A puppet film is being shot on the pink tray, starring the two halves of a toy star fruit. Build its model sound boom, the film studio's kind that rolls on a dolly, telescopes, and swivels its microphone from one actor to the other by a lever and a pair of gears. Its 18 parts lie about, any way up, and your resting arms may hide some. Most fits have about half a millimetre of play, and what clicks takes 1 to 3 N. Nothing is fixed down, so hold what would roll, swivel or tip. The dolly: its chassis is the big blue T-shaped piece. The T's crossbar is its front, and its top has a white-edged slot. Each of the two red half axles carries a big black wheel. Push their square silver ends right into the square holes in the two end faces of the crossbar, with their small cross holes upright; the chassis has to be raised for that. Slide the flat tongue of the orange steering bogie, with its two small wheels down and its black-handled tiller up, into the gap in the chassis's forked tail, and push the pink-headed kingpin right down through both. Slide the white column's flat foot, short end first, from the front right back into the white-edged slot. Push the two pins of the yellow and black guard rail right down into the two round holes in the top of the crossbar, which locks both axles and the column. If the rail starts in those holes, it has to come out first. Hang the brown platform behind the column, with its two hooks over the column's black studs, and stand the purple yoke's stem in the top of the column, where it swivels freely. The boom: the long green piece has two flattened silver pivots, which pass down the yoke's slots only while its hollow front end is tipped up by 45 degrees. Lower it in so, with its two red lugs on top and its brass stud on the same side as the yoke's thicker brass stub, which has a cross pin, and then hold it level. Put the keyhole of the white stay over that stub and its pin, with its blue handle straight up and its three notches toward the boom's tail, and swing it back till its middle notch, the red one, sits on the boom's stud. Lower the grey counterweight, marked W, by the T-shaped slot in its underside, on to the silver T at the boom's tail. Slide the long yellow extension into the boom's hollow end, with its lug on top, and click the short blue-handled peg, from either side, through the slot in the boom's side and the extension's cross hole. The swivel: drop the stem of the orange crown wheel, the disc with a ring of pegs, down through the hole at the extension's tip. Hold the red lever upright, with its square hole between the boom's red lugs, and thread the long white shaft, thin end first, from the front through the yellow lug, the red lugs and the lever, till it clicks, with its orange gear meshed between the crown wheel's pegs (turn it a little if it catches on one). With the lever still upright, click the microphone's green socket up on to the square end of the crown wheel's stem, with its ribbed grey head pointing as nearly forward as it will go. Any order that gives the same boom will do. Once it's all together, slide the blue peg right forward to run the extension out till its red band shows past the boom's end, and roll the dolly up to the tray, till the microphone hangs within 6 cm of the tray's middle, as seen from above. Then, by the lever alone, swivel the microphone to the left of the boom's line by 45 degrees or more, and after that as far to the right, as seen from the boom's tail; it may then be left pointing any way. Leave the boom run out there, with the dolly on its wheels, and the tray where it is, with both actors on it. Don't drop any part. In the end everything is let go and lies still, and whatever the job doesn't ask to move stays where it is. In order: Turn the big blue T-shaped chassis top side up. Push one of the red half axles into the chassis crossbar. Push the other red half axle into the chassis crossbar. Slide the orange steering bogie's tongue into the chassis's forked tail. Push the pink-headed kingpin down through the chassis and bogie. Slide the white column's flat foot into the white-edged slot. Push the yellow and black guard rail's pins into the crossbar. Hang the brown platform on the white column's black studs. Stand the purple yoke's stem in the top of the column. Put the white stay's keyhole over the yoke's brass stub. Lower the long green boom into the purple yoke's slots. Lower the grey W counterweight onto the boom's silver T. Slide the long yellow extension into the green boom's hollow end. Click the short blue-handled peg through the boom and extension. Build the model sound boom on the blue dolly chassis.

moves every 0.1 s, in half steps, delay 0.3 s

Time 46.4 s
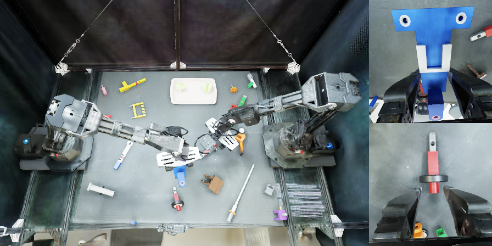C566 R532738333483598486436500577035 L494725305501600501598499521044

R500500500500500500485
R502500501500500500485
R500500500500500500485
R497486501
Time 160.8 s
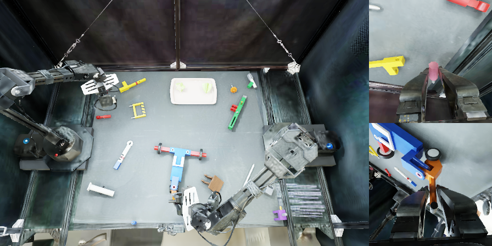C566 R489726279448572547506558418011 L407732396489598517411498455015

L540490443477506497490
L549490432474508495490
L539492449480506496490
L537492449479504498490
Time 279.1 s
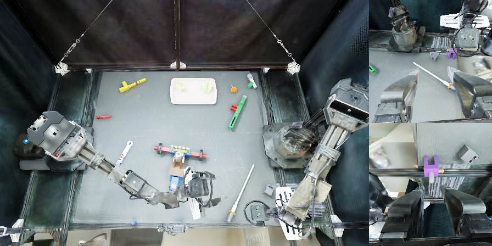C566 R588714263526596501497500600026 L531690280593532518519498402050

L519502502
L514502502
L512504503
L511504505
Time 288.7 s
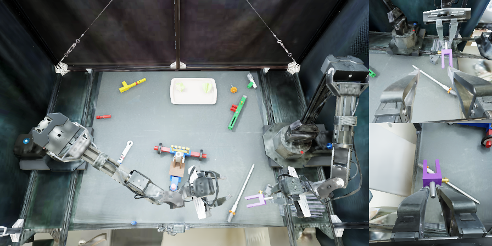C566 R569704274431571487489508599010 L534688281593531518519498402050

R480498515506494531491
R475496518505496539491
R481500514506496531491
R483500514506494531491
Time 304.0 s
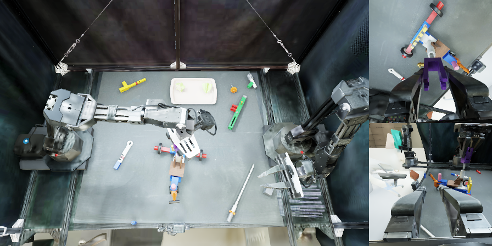C566 R562695287402495481481500598020 L493695314499600497553498415034

L505512498
L504510500
L504508500
L505504498
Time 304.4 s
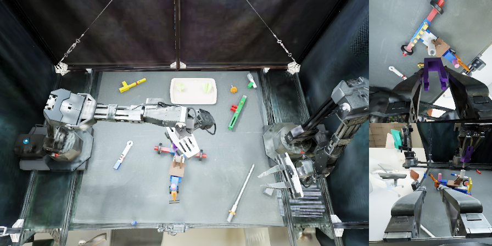C566 R562695287402495481481500598020 L492694314498600496553498416034

L502502501
hold
hold
hold
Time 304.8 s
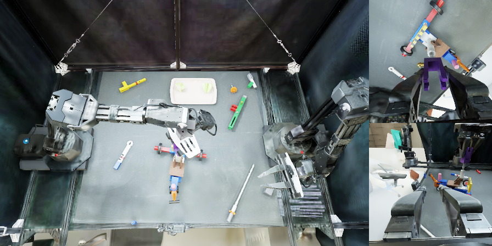C566 R562695287402495481481500598020 L493695314497600496553498415034

L500502500
hold
L500506500
L500508500
L500510500
L497510501
L497512501
L498510499
L499508502
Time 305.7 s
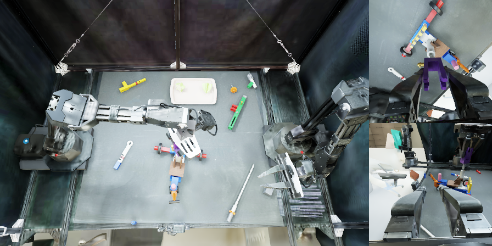C566 R562695287402495481481500598020 L493695314498600496553498415034

L497510501
L497510501
L497508501
L497512501
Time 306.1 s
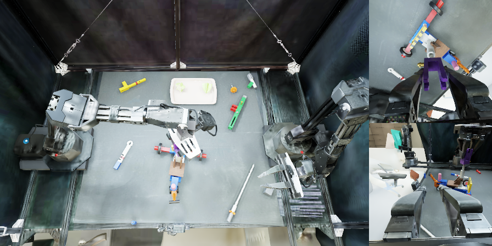C566 R562695287402495481481500598020 L494696314498600496553498415034

L497518501
L498514499
L497510501
L496506500
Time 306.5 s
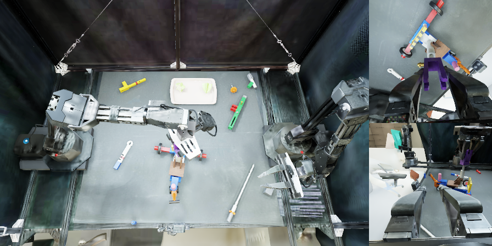C566 R562695287402495481481500598020 L493697314497600496553498416034

L496506500
L497504501
hold
hold
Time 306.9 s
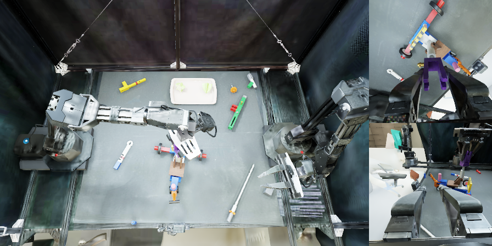C566 R562695287402495481481500598020 L493698314497600496553498416034

hold
hold
hold
hold
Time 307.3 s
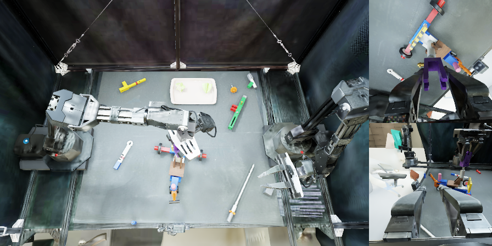C566 R562695287402495481481500598020 L493699314497600496553499415034

L500506500
L500512500
L498516499
L498516499503502499490
L498514499
L498514499
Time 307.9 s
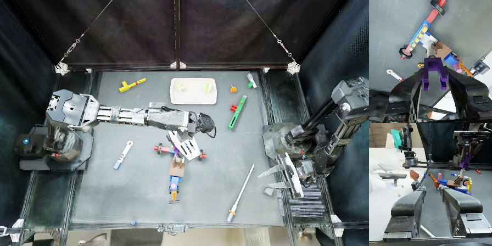C566 R562695287402495481481500598020 L493700314497600497553499415034

L497514497
L496514494
L496508494
L496506494
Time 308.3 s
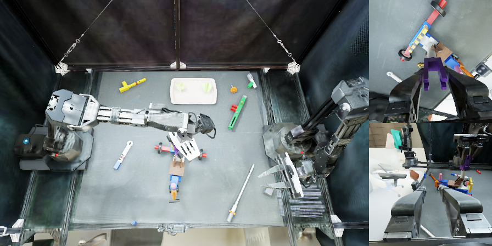C566 R562695287402495481481500598020 L493703314497600498553499415034

L496504494
L496502494
L496502494
L498502495
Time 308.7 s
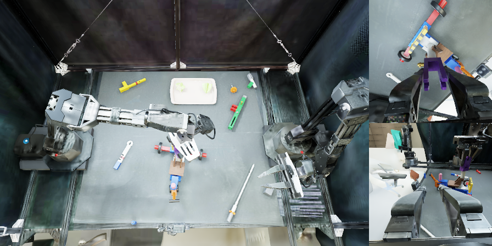C566 R562695287402495481481500598020 L493704314498600498553499415034

L498504495
L498502495
L497502497
L497502497
hold
L500500496
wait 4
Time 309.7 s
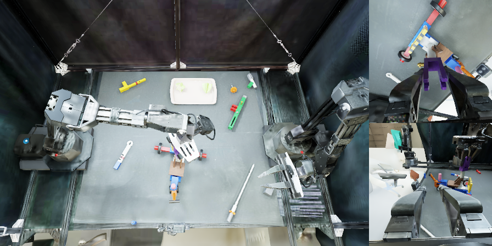C566 R562695287402495481481500598020 L493704314498600498553499415034

hold
L499502502500500500519
L499502502500500500519
L499502502500498500517
L504498502
hold
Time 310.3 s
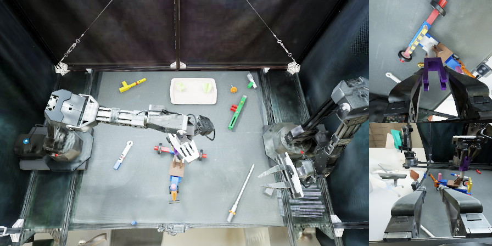C566 R562695287402495481481500598020 L493704314497600498553499415042

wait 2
R496504509501504498500 L504490502
R491508520501508498500 L503482499
R487512529503512497500 L504474502
R484514532505512498500 L506470502
R483516534505514498500 L504470502
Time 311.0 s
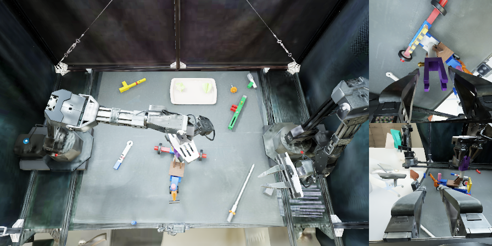C566 R562695288402495481481500598020 L493704314497600498553500415052

R486514533503512497500 L504472500
R486514533504516495516 L506470502
R485516535504520495516 L503470503
R484516537506524496509 L504466502
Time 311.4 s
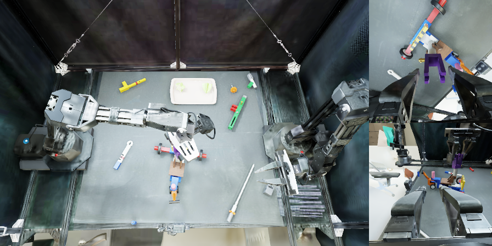C566 R560697292401497487487499599020 L493700314497600498553500415052

R485514535507524494500 L504466502
R490510522504518495500 L503474503
R491510520502518496500 L499480502
R489510521500522496500 L495480502
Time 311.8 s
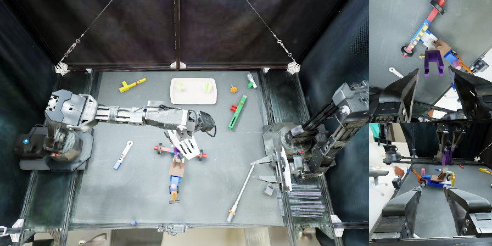C566 R557700298400500498498496600036 L493696314497600498553500415052

R485514529501526494500 L491476501502498496500
R489512526501524494500 L491474501
R490512524501524494500 L479474498503498493500
R490512522498526495500 L471474496506496492500
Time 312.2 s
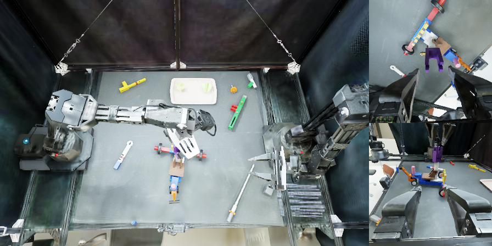C566 R556701302400503509509494599036 L492694314496600498553500415052

R488512528498528495500 L467476495507494490500
R490510522498524495500 L470480494507494490500
R492508518497520497500 L469484495507496490500
R493506512497518497500 L469488495508494492500
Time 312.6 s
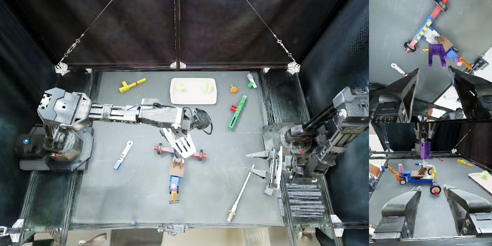C566 R554703307403506523523494597036 L489692314498600500555501417052

R493506510497516497500 L467490495508494491500
R493506510497516497500 L466492494508494491500
R494506513499516497500 L465492496508494491500
R494506513499516497500 L465492496508494491500
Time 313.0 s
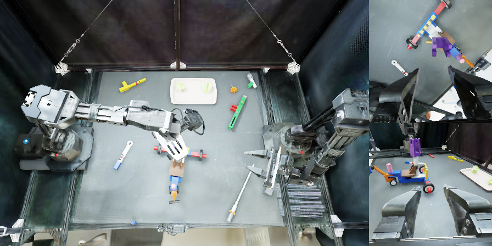C566 R553705310406509534533495594036 L484691313501600504558502419052

R493506510499514497500 L471494496506496492500
R494506508497514497500 L470498498508496492484
R496506509496514498500 L470500500508494492484
R495506511496514498500 L467502496508494492490
